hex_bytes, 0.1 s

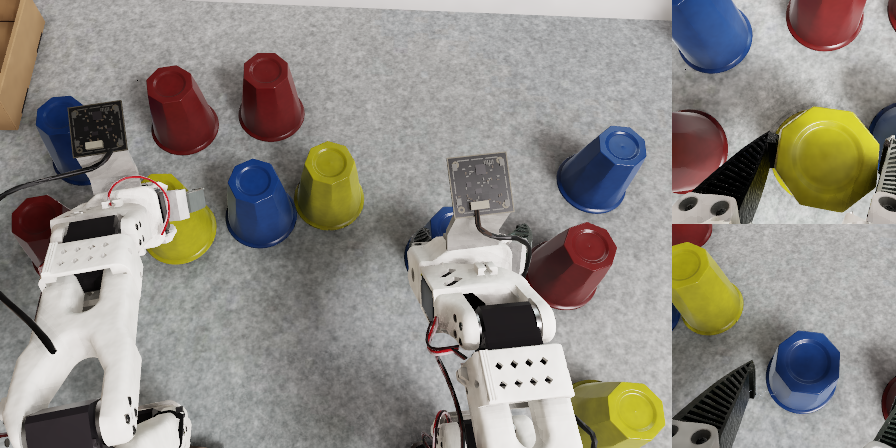R 101 458 194, -8 74 67, 99 1 10, 73. L -156 491 239, -11 82 56, 98 0 20, 56. Camera 559, 2 91 41, 100 -2 0

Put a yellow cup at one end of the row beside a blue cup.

79681C8DA7EC7E08165757E782381D7EC82281BD97
